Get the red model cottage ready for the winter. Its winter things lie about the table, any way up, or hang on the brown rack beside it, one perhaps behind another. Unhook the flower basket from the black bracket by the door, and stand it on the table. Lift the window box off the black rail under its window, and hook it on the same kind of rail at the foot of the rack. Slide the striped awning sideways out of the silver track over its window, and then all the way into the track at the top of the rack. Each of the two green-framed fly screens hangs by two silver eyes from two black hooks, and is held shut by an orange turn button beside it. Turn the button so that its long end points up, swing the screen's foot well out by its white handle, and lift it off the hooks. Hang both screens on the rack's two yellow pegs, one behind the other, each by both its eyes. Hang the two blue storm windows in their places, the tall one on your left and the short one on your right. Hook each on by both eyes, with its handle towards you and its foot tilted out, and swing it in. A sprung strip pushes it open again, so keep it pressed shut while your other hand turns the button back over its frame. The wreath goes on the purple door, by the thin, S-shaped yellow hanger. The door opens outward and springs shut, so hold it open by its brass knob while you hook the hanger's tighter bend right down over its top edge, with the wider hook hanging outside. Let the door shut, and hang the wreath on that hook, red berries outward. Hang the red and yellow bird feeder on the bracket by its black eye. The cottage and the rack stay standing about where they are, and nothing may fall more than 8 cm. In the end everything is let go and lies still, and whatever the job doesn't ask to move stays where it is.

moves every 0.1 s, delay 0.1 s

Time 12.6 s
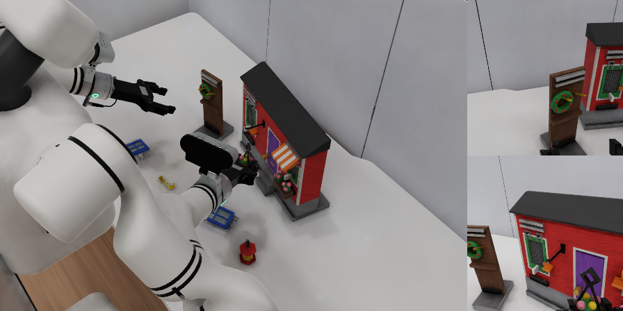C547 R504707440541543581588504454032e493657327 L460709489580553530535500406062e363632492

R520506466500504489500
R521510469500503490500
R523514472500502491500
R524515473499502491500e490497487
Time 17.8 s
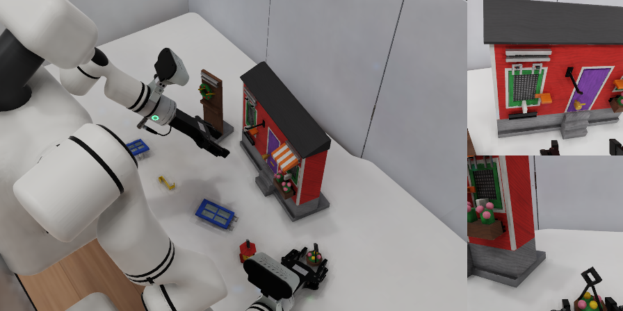C547 R539743407556531577581502441043e478668343 L492713456571570510526487404062e406638491

L527494473500500503500
R499500497 L528496474501498504500
R497499495 L528499475501497505500
R495499494 L528499474501497505500
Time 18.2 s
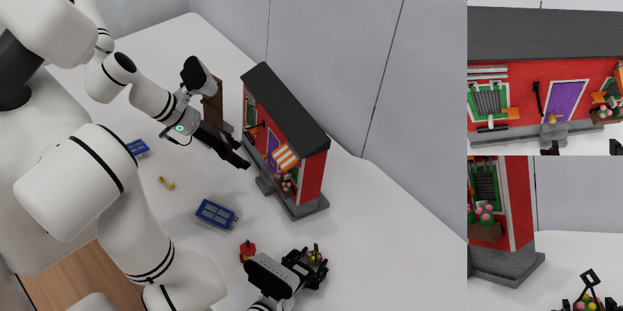C547 R539742406556530577581502441043e478668343 L503712446566574511529489405062e422638482

R496500496 L516499485501498503500
R496500495 L514502488502497503500
R496499494 L516508491503495505500
R496498493 L518506486502496504500
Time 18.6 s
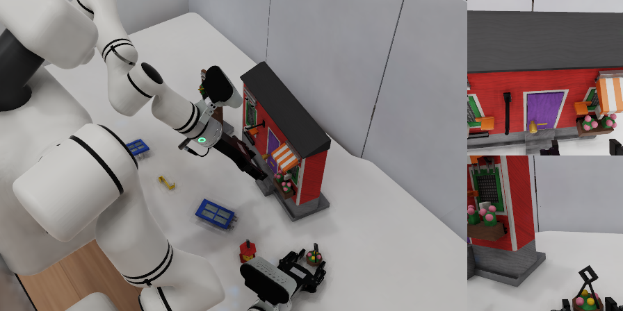C547 R538742404556530577581502441043e477668341 L511713440561578516534493406062e433637471

R497498494 L514505489501496503500
R498499494e506494474 L511504492501497502500
R501498494 L507502495
R501500496 L505503496500499502500e510490490
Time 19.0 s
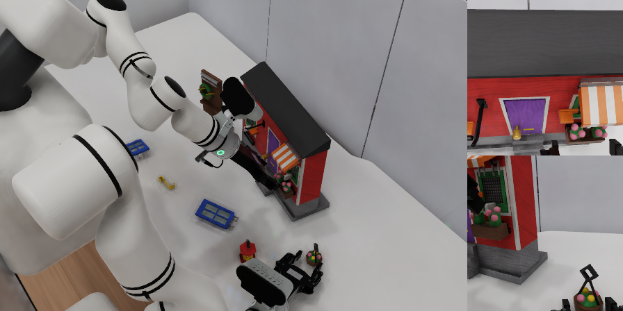C547 R536741403556530578581502441043e479666333 L516715436557580521539496408062e439636461

L505504497501498502500e511489488
R501501498 L507502497501498501500
R501501498 L505504496501498502500
L505504497
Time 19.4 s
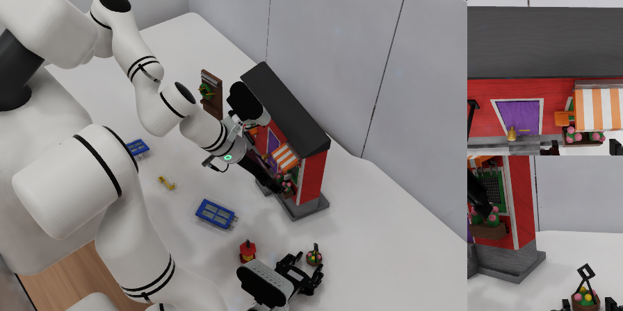C547 R536741403556530577581502441043e479666332 L518717436554581523542498409062e442634457

L505503496500499501500
L503502498e506492493
L501500498e505492497
hold
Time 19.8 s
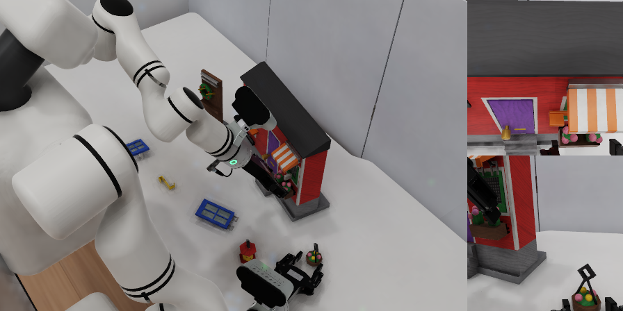C547 R536741403556530577581502441043e479666332 L519718434552582524543499410062e444633453

hold
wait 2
L503504501501500501500
L505509502
L506510501
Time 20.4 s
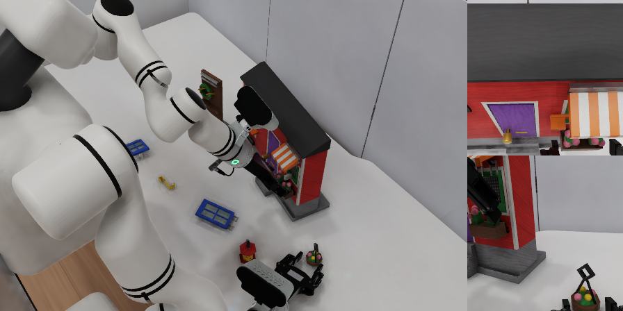C547 R536741403556530577581502441043e479666332 L521719435552582525543500410062e445632452

L505510501500499500500
L505510502e503497490
L505510501e504496491
L504504501501501500495
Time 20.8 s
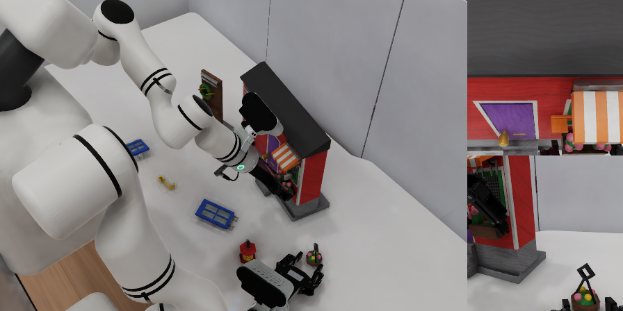C547 R536741403556530577581502441043e479666332 L523723436552582526544500410062e445633449

L501501500500501500495
L500500499500500500495
L500501500500500500495
L500501500500500500495
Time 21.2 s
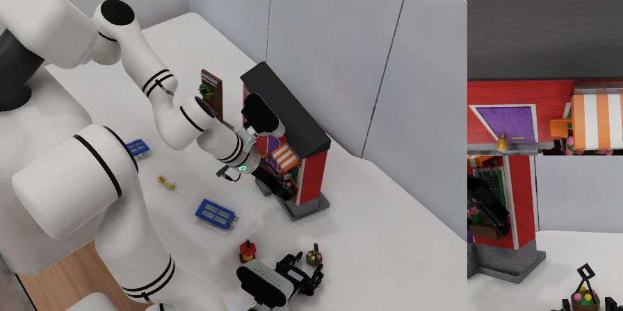C547 R536741403556530577581502441043e479666332 L523723436552582526544500410055e445632448

L500501499500500500495
L499501500500500500495
L500500500500500500495
L500500500500500500495
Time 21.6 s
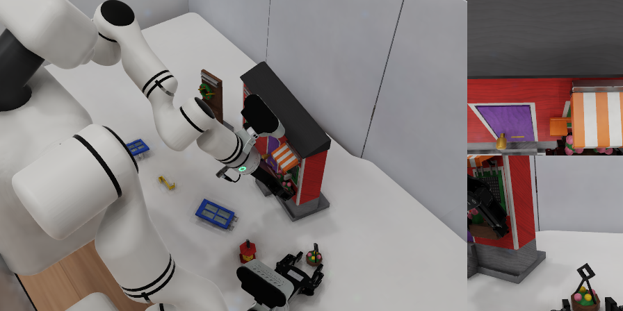C547 R536741403556530577581502441043e479666332 L523724436552582525544500410050e445632448

L500500500500500500495
L500500501500500500495
L500497500499500502508
L500495500498500505500
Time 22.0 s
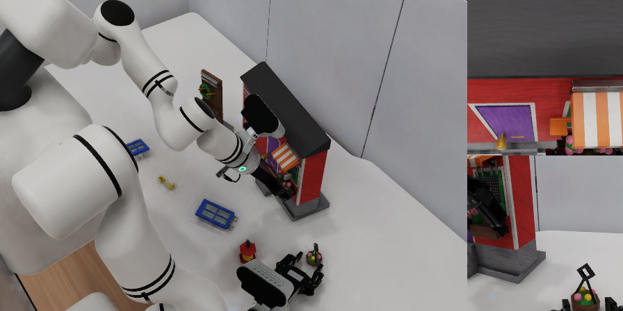C547 R536741403556530577581502441043e479666332 L523724436551582525543501410050e446632448

L500493500497499506500
L501492500496499505500
L497494499498499503500
L494497497e503490502
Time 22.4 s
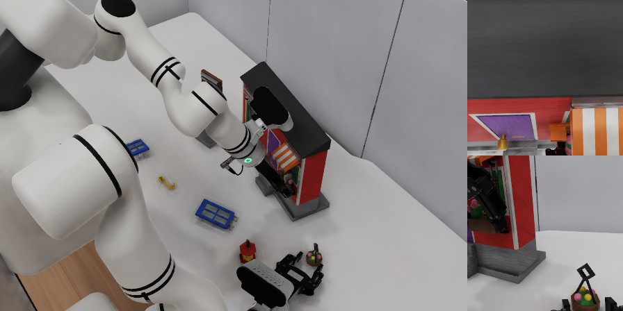C547 R536741403556530577581502441043e479666332 L523721437545587522544500410050e447629449

L488500494e502491506
L485499497
L480503510500499500500
L476507523500497500500
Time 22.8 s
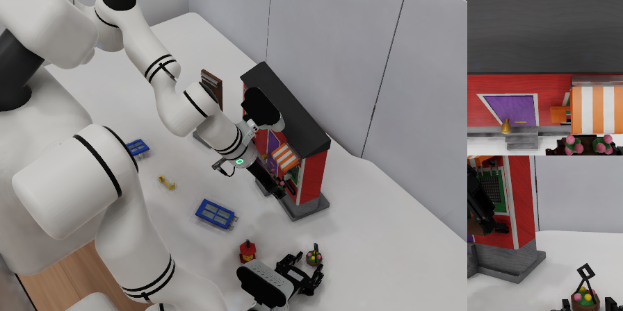C547 R536741403556530577581502441043e479666332 L518721435545587522545500410050e447627452

L483506521
L484506520501497500500e496495515
L481506523500496499500e495495519
L477508530501496500500
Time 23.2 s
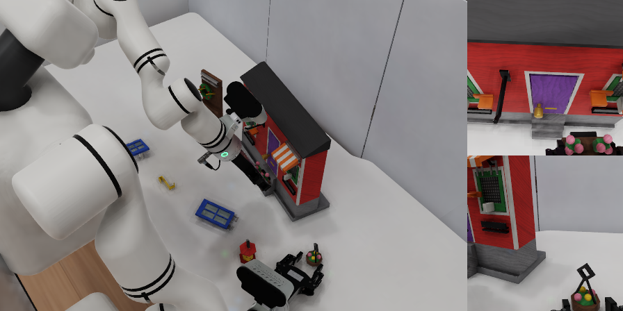C547 R536741403556530577581502441043e479666332 L510724443544587524549499413050e445626460

L485505520
L486505520501497500500
L483506525500495499500
L478508532501494499500
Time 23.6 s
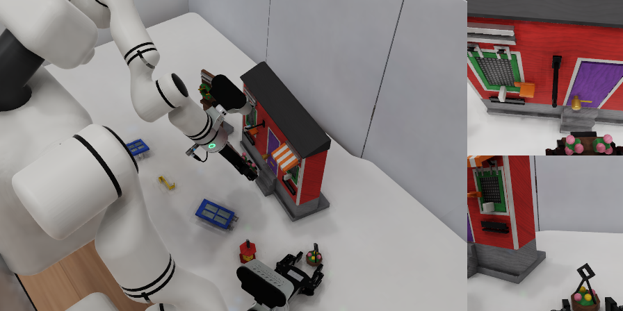C547 R536741403556530577581502441043e479666332 L503726452543586527554499416050e441627467

L486505521501496500500
L487505520500496500500
L484506525499495499500
L479508533500494500500
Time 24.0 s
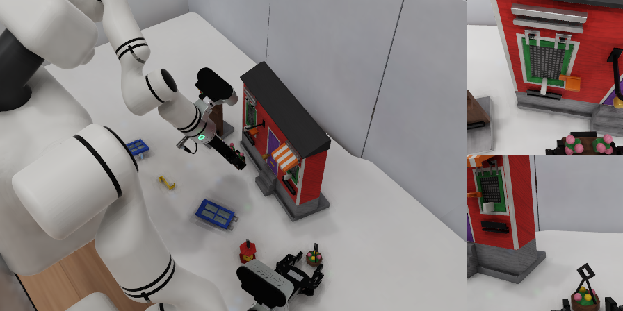C547 R536741403556530577581502441043e479666332 L497728462542586530560499420050e437628473

L486505520500497500500
L487505519500497500500
L484506524500496500500
L479508532501494500500
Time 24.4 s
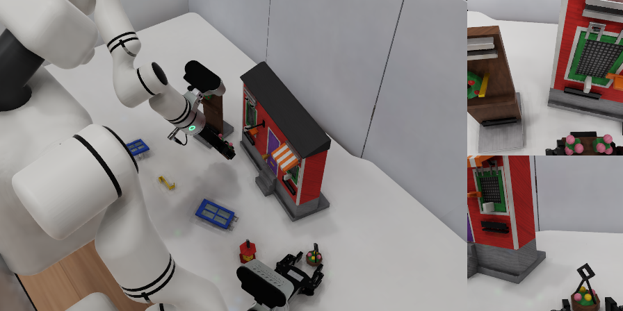C547 R536741403556530577581502441043e479666332 L491731472540586532564498424050e432628480

L486505519500496500500
L487505516499497501500e493496508
L487505518
L485506521500497501500
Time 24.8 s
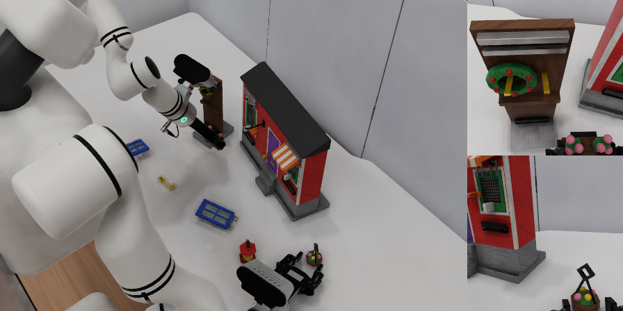C547 R536741403556530577581502441043e479666332 L485733481538586534569498427050e427628484

L488505516
L492504511500498501500
L495502508
L496502505
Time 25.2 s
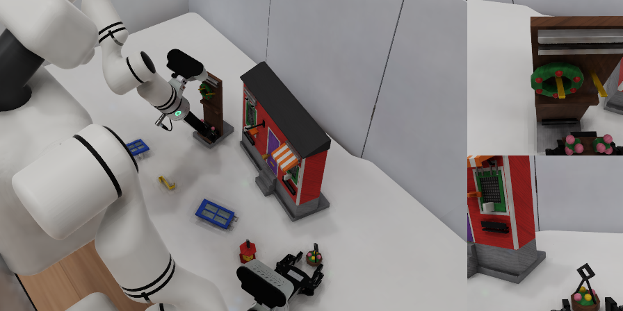C547 R536741403556530577581502441043e479666332 L480735487536586536571500430050e424627487

L494502506
L494502507
L495502505500499501500
L495502505
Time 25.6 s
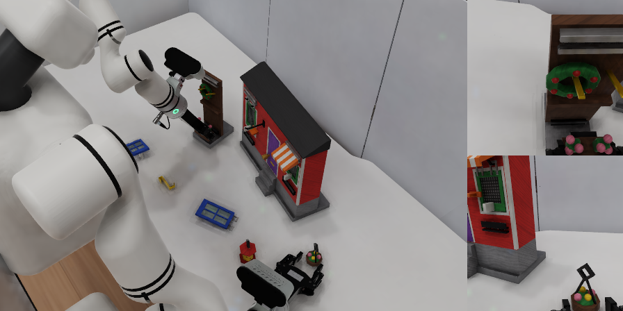C547 R536741403556530577581502441043e479666332 L479735489535586536572500430050e422627488

L495502506
L496502505
L498501502
hold
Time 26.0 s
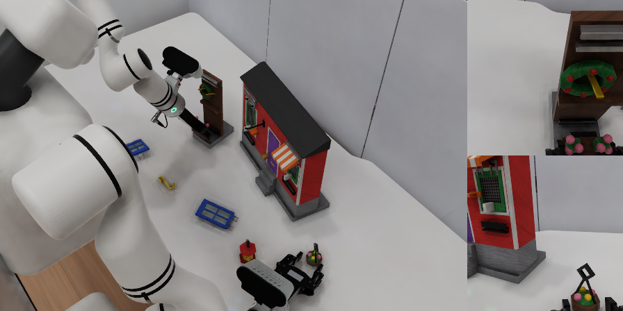C547 R536741403556530577581502441043e479666332 L477736491534587536572500431050e421627489

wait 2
L503500503
L505501506
L506500508
L507500507500499499500
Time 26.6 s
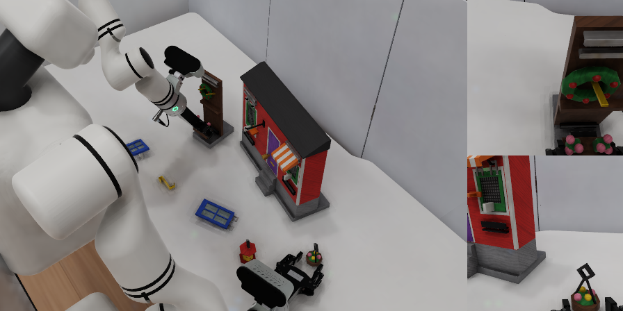C547 R536741403556530577581502441043e479666332 L478736493534587536572500431050e421627489

L505500504
L504500502
L505501501
L504502501
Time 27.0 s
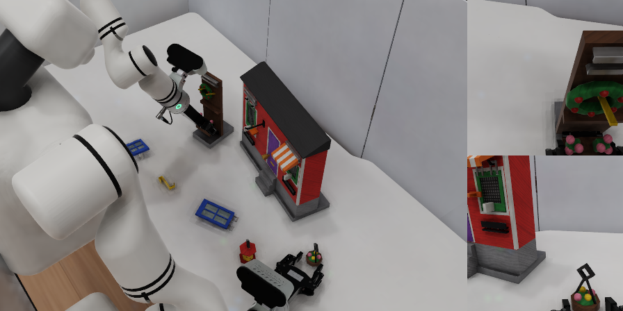C547 R536741403556530577581502441043e479666332 L480737495535586537573500431050e422627489

L502504499
L501505498
L500506499
L500504499
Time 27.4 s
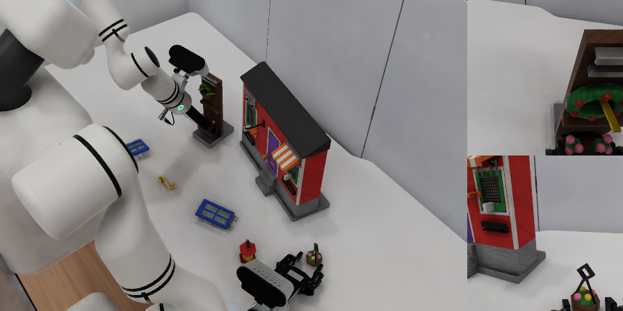C547 R536741403556530577581502441043e479666332 L481738495535586537573500431050e422628488

hold
hold
hold
L500500500500501500514
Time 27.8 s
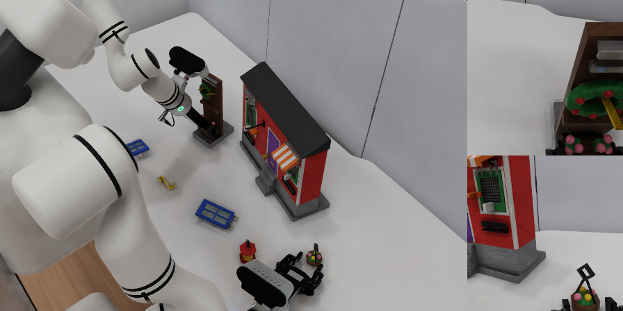C547 R536741403556530577581502441043e479666332 L481739495535586537573500431050e422629488

L500500500500501500513
L500500500500500500509
hold
hold
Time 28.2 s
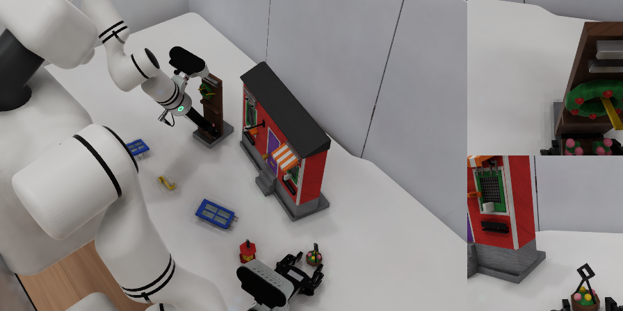C547 R536741403556530577581502441043e479666332 L481739495535586536572500431062e422628488

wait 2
L497494498
L495488495
L492485490498498502500
L488486486496495504500
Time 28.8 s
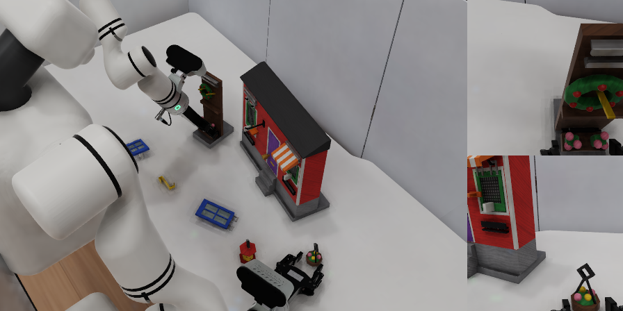C547 R536741403556530577581502441043e479666332 L478736493534587536573500431062e422627489

L485491482492492505500
L483496481488489505500
L485499483486487504494
L488500485485487503494
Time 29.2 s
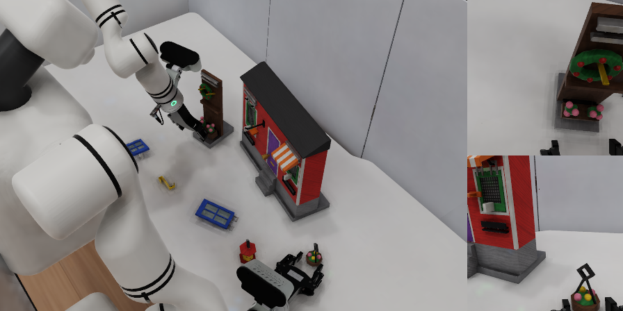C547 R536741403556530577581502441043e479666332 L472733486524593528581497441061e421622491

L490502488484488501488
L490503490484487500488
L490504491484487500488
L492504492484487500488
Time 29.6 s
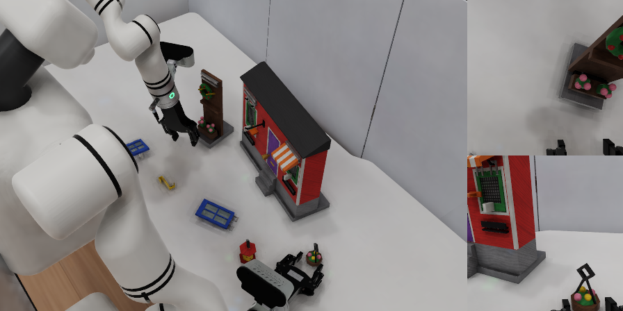C547 R536741403556530577581502441043e479666332 L467734480518598509590487457046e416620494

L493503493484487500488
L494503493484487500488
L494503493483487500488
L493503494483487500491
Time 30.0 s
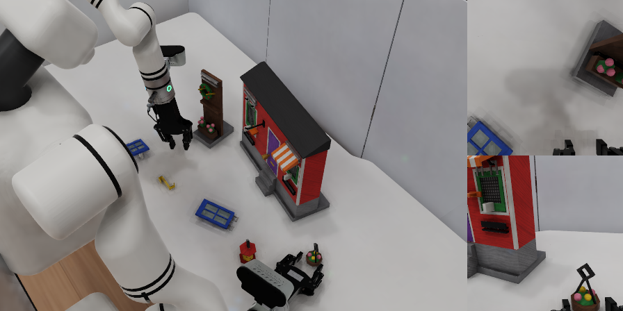C547 R536741403556530577581502441043e479666332 L464736476518598489595480476029e409622497

L493503494483486500500
L493503494483486501500
L493502492483487502500
L493501491483487502500
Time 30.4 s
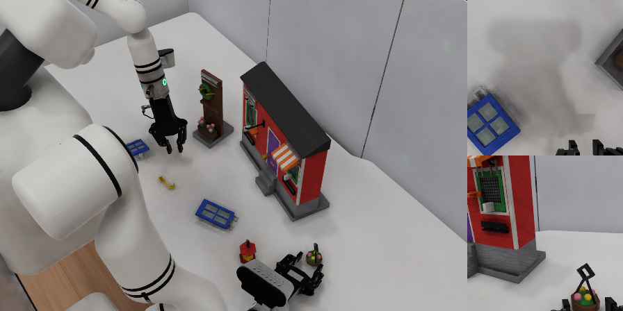C547 R536741403556530577581502441043e479666332 L462737474521593470597477497023e401628498

L492499490484487503500
L492498490484487503500
L492496489484487504500
L491495489485486505500
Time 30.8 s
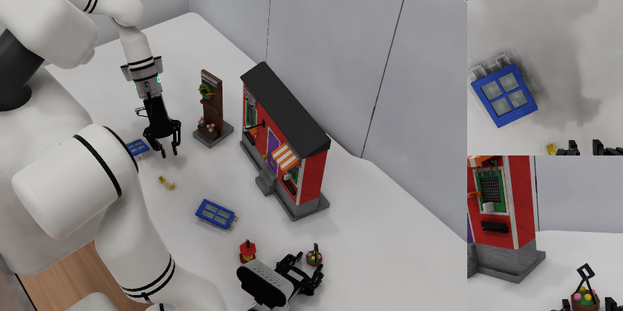C547 R536741403556530577581502441043e479666332 L459736470524585453597483519023e397634496

L491493487487486506500
L490491487488487507500
L491491489492490505500
L493492492495492504500
